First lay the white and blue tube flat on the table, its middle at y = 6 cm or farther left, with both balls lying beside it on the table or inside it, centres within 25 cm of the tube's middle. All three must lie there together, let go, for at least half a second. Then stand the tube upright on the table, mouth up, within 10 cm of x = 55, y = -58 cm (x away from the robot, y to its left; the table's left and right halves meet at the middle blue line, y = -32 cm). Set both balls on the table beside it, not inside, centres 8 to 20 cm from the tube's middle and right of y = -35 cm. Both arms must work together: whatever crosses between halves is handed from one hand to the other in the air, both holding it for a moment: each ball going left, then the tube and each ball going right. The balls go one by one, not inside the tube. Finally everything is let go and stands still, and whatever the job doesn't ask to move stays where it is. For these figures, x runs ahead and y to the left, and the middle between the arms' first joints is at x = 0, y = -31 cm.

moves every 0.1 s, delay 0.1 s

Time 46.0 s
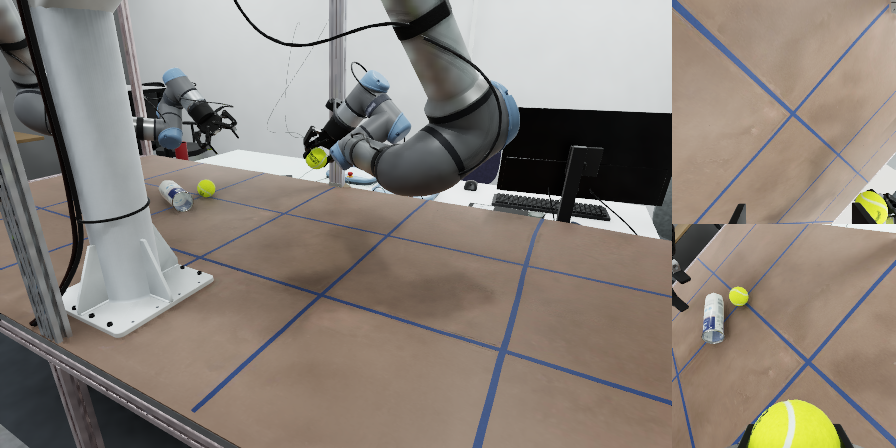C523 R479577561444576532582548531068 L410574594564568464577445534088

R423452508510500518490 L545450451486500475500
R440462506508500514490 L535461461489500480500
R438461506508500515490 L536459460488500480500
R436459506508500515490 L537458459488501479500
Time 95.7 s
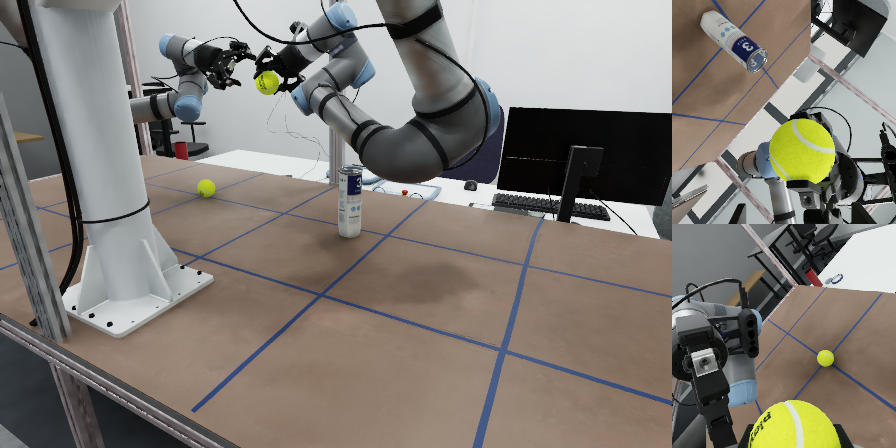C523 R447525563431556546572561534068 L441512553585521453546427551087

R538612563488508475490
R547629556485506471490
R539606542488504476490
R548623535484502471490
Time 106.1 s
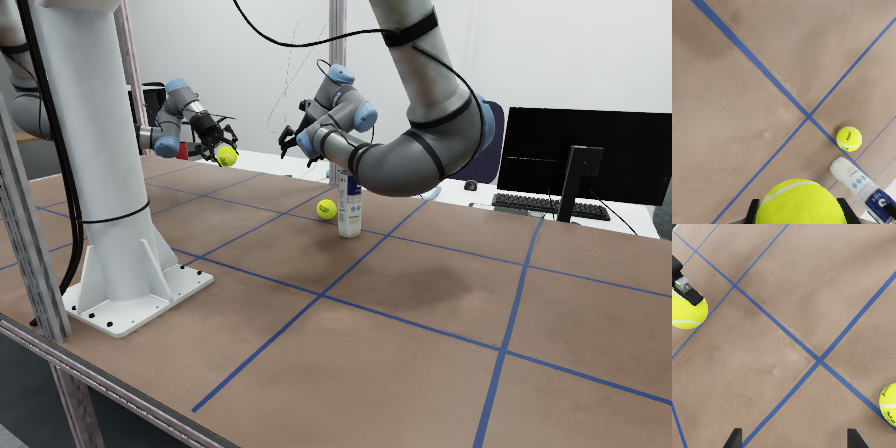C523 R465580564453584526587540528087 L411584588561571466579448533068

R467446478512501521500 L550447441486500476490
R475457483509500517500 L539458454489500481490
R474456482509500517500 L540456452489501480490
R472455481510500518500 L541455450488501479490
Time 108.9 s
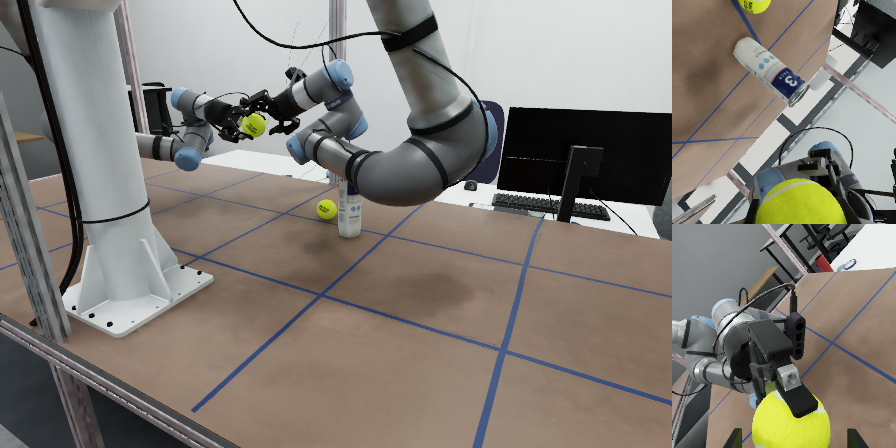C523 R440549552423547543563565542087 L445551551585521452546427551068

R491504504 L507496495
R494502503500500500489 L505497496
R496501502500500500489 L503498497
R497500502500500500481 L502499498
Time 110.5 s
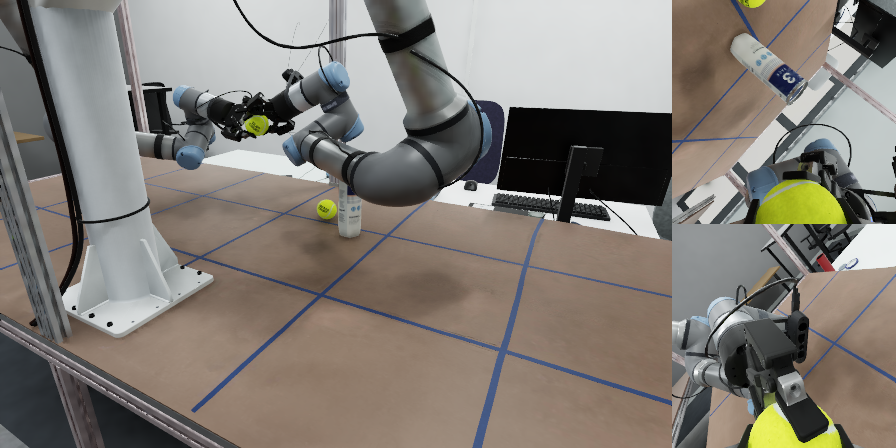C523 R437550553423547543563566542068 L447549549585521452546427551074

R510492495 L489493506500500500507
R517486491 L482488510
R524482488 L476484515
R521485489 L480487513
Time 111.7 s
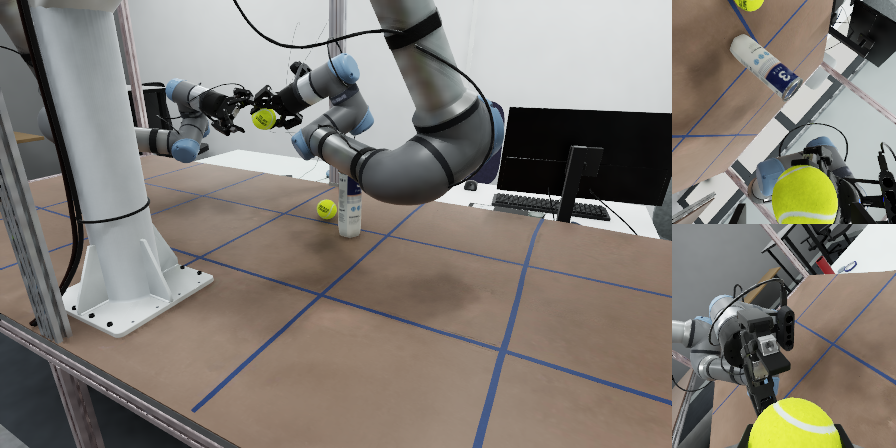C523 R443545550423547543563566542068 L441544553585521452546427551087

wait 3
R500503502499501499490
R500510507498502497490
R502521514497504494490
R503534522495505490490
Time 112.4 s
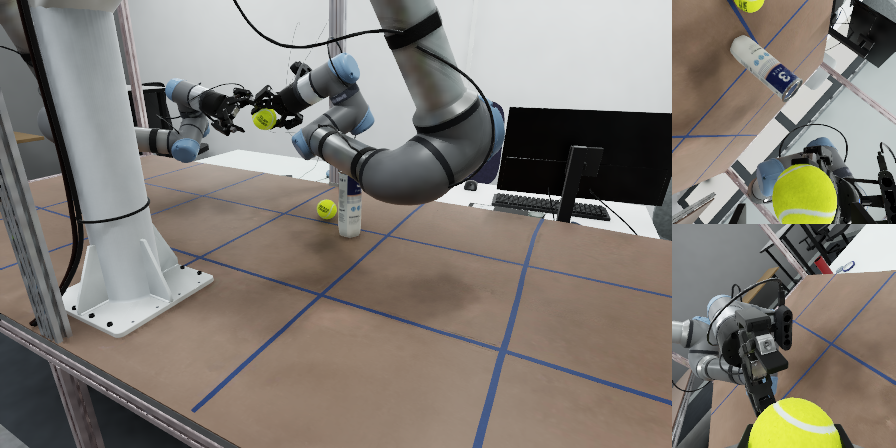C523 R444545551424548543564565541068 L440544553585521452546427551087

R505549529493507486490
R509564534491508481490
R513578535489508477490
R519590532486507473490
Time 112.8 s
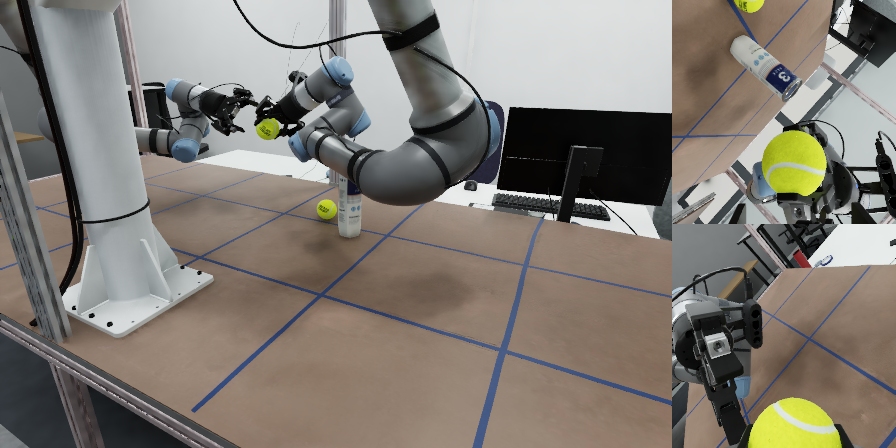C523 R445556557432558545573560534068 L440544553585521452546427551087

R524599525484506470490
R530605516482504468490
R535607506480502466490
R539606495479500465490
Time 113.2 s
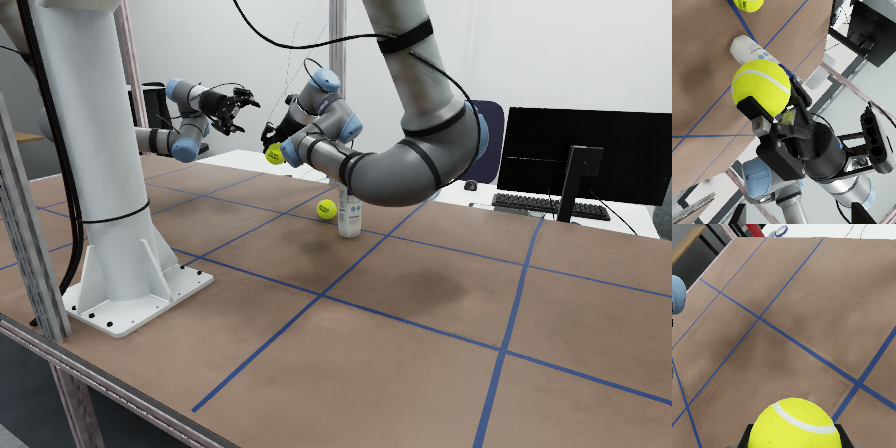C523 R451578564451577540587544522068 L441544553585521452546427551087

R542601484477497465490
R543593475477495467490
R542582468477494469490
R540570464478493473490
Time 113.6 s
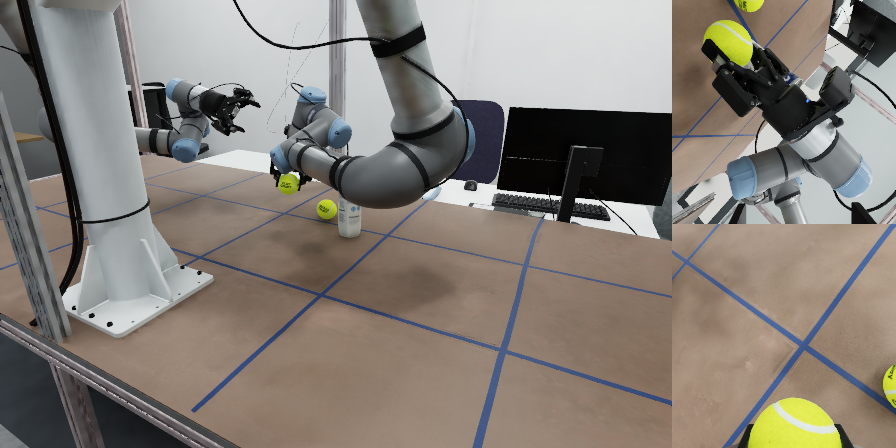C523 R461603562475594523596521517068 L441544553585521452546427551087

R535557464480493477490
R529544468483494481490
R520530475487495487490
R512519483491497491490
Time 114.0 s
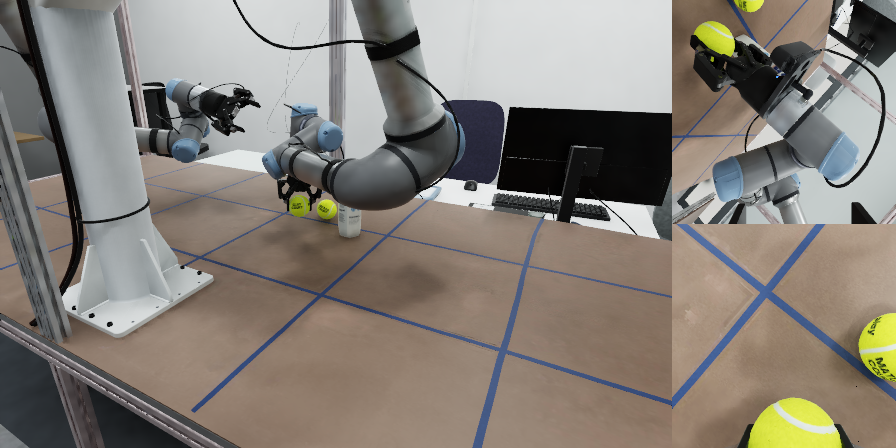C523 R470618553494600506598504520068 L441544553585521452546427551087

R506511490495498495490
R502506495497499498490
R500503498
R499502499
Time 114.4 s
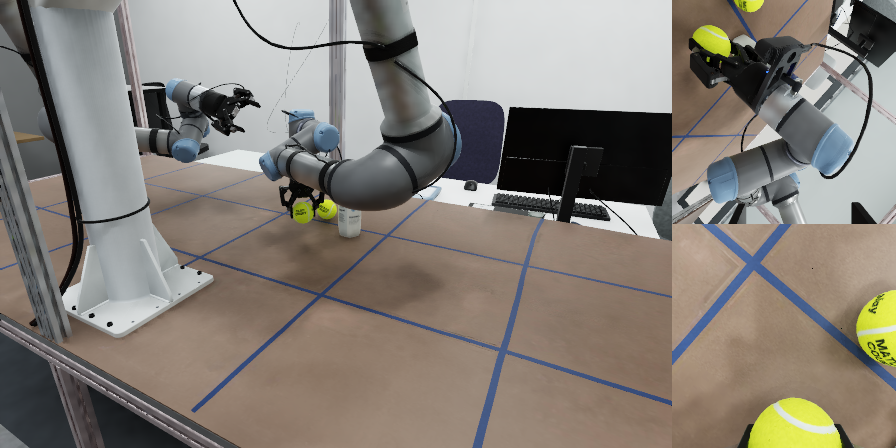C523 R473621550500600501598500521068 L441544553585521452546427551087

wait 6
R500503500
R500507500
R500510500
R500513500
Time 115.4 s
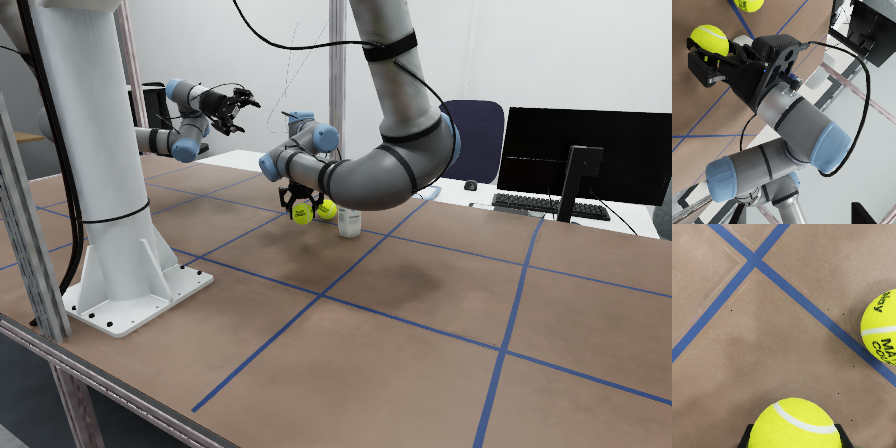C523 R473622550500600500598500522068 L441544553585521452546427551087

R501514500
R501515500
R501513501
R501510500
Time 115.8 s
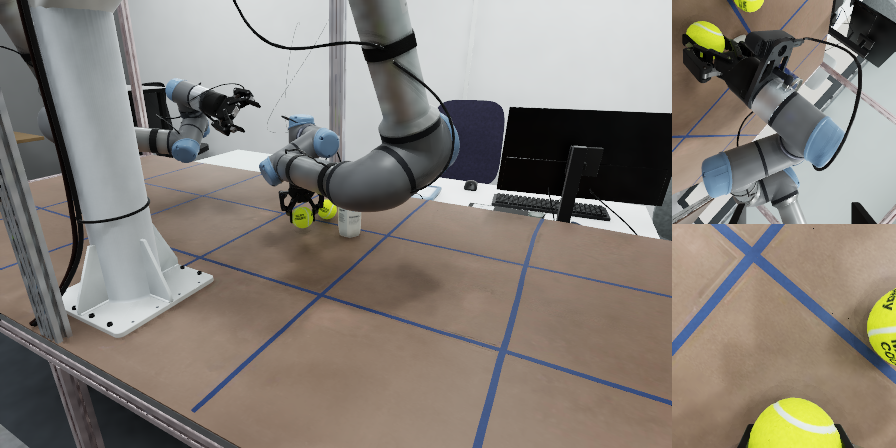C523 R473625550500600500598500522068 L441544553585521452546427551087

R501506501500500499520
R500503501500500500520
R500501501500500500520
R500500500500500500520
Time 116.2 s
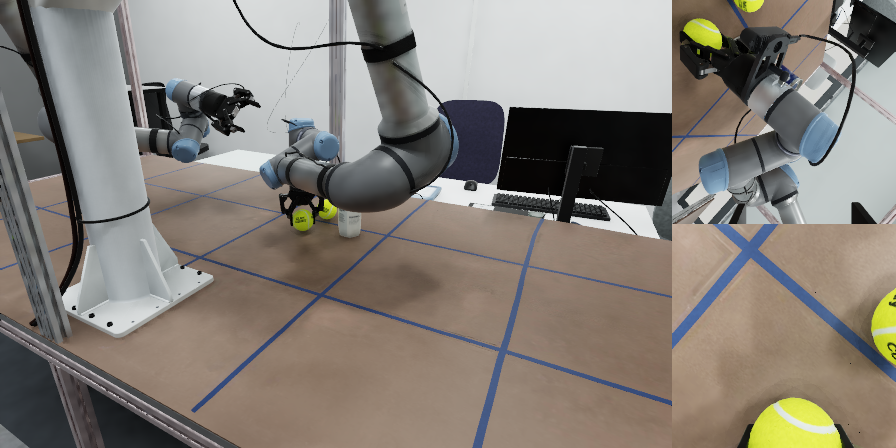C523 R473627550500600500598500522069 L441544553585521452546427551087

R500489500500500500518
R500477500
R500455500
R502436501
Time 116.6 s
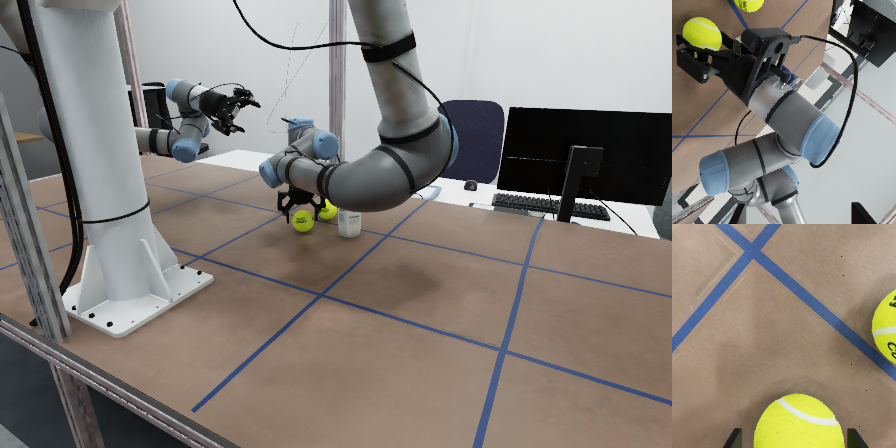C523 R472626550500600499598500522087 L441544553585521452546427551087

R502433501
R502435501
R502453500
R501469500
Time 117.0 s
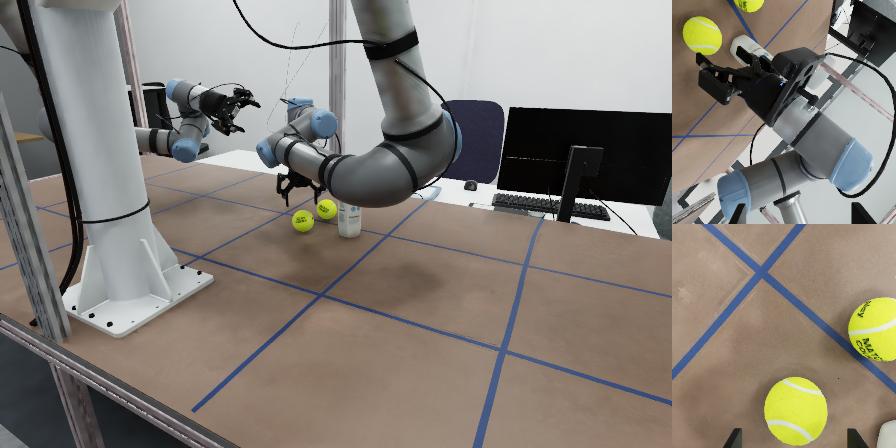C523 R472611550500600499598500522087 L441544553585521452546427551087

R501482500
R501490501
R501495501
R501497501
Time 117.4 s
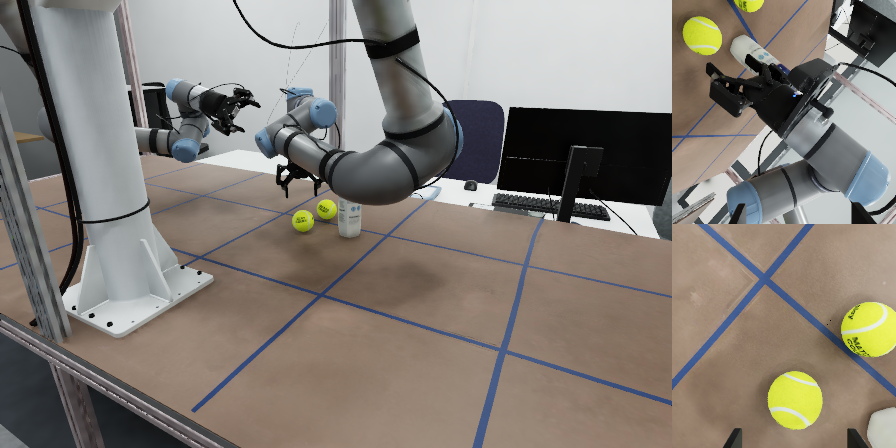C523 R472606550500600499598500522087 L441544553585521452546427551087

R501498501
hold
hold
hold
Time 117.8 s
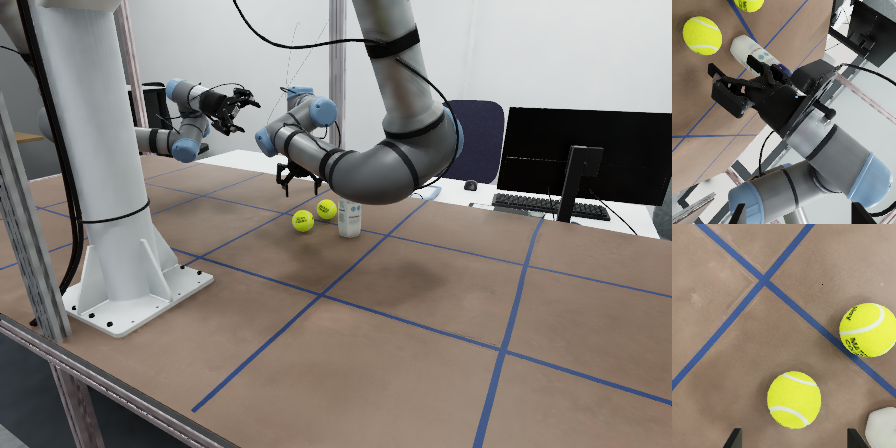C523 R473605550500600500598500522087 L441544553585521452546427551087

hold
hold
hold
hold
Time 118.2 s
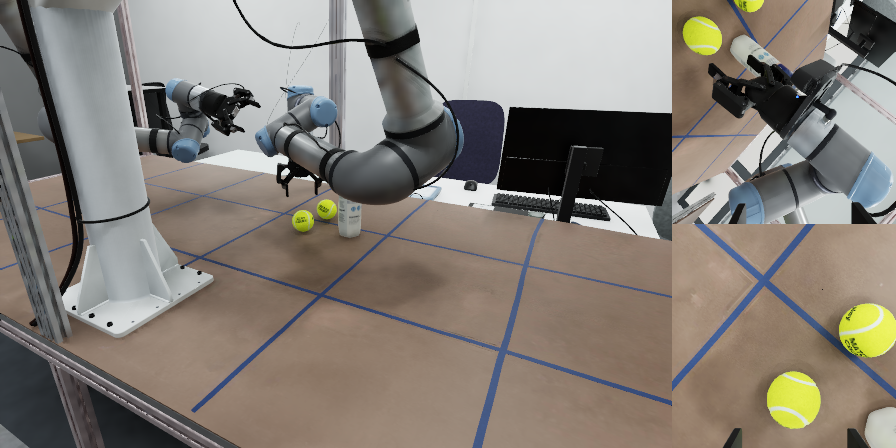C523 R473605550500600500598500522087 L441544553585521452546427551087

hold
hold
hold
hold
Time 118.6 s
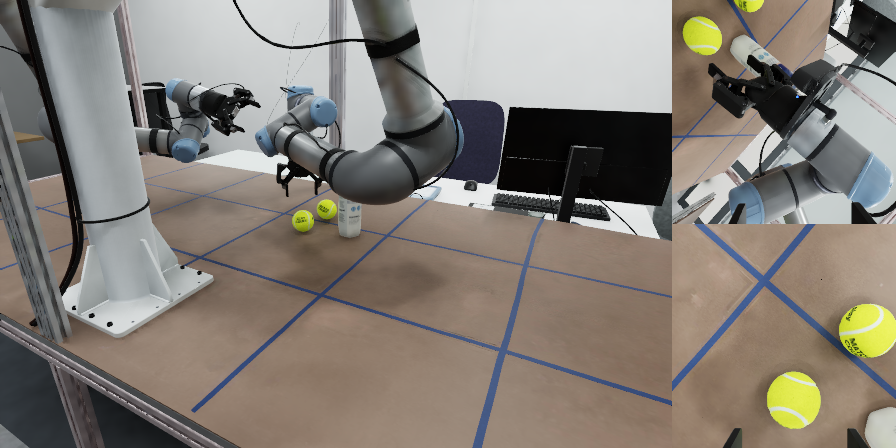C523 R473605550500600500598500522087 L441544553585521452546427551087

hold
hold
hold
hold
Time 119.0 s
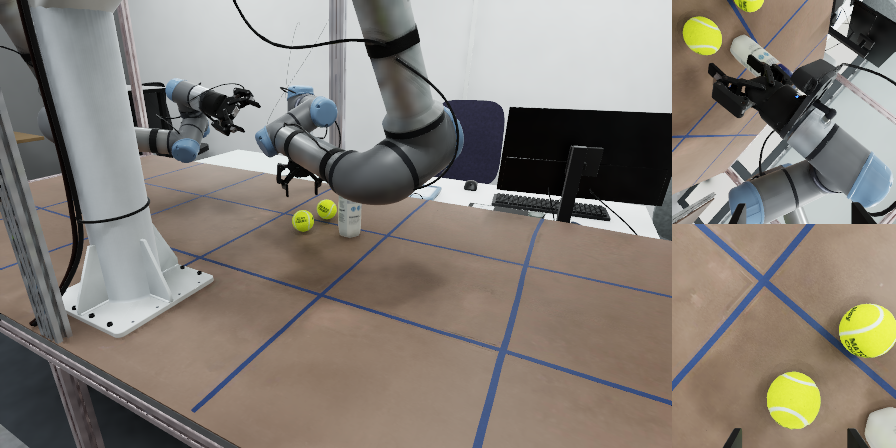C523 R473605550500600500598500522087 L441544553585521452546427551087

done
